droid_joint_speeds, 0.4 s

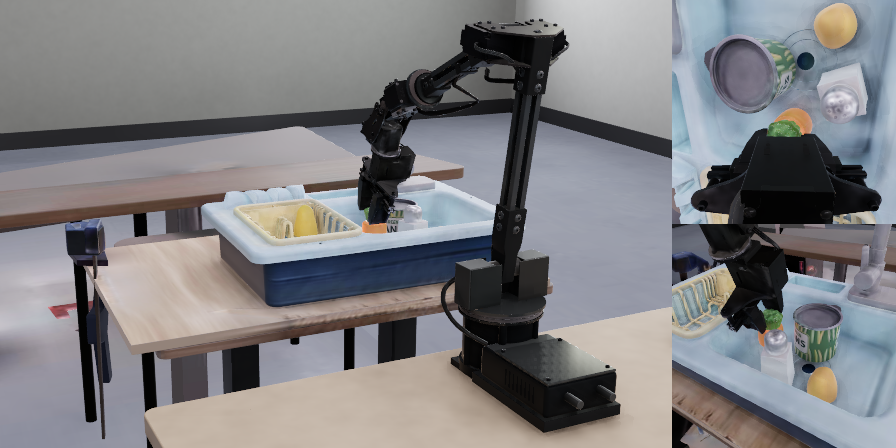R joints 3 -9 34 -3 44 95, 304 10 96, 34 0 -94, -94 3 -34, 28. Camera -860 599 450, 87 -40 -28, -42 -91 0

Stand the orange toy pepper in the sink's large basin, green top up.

[0.00, 0.05, 0.05, -0.01, -0.10, 0.01, 0.60]
